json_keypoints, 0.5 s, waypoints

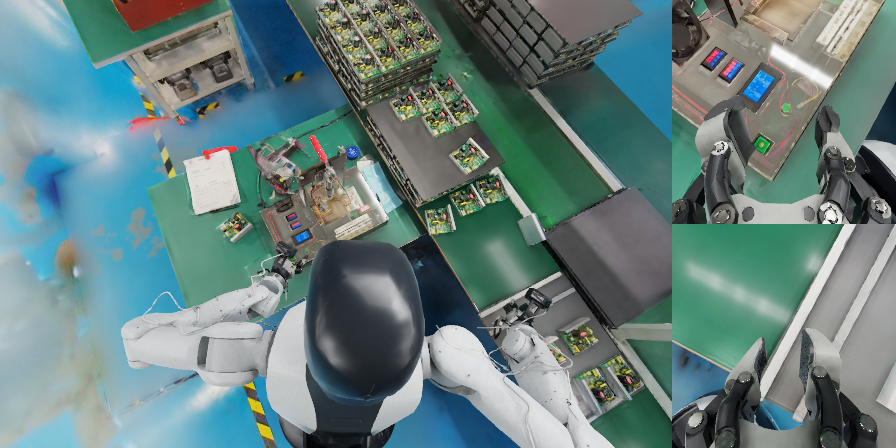R 144 -635 196, 59 -41 -70, -57 -82 0, 31. L 313 170 183, 76 -38 -53, -44 -90 0, 59. Camera 77 23 1299, 31 0 -95, 3 -100 1
{"right": {"points": [73.6, -586.5, 280.3, 158.8, -614.2, 196.4, 129.8, -656.3, 196.5]}, "left": {"points": [221.5, 214.9, 246.0, 295.6, 134.3, 183.0, 330.4, 205.2, 182.6]}}

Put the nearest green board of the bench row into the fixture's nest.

{"right": {"points": [241.0, -537.5, 278.5, 324.0, -521.3, 189.5, 318.1, -573.2, 189.8]}, "left": {"points": [221.7, 214.8, 246.4, 295.6, 133.9, 183.2, 330.7, 205.4, 183.0]}}
